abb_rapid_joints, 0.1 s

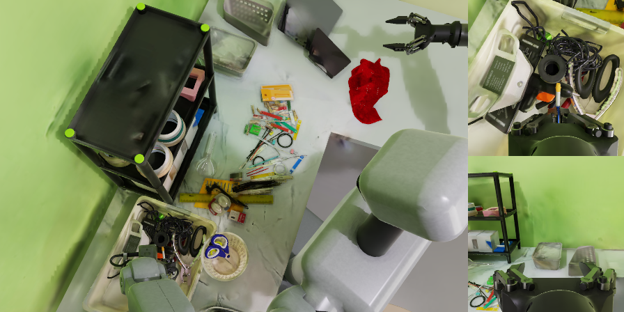R joints 50 -43 -56 91 59 -25 -79, 290 -573 298, 84 46 -27, 48 -88 -2, 89. L joints 79 58 -13 -117 -98 17 25, 365 347 74, 17 -17 -97, -69 -72 0, 5. Camera 150 279 1273, 22 -25 -94, -75 -66 0
T_ROB_R: MoveAbsJ [49.9,-43.1,-55.7,91.0,58.9,-24.9,-78.6], vmax, fine, tool0;
T_ROB_R: g_MoveTo 89.4;
T_ROB_L: MoveAbsJ [79.0,57.5,-12.8,-117.0,-97.5,17.1,24.8], vmax, fine, tool0;
T_ROB_L: g_MoveTo 4.9;

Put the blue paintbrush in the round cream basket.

T_ROB_L: MoveAbsJ [69.4,57.3,-8.4,-117.4,-90.9,11.8,34.6], vmax, fine, tool0;
T_ROB_L: g_MoveTo 0.0;
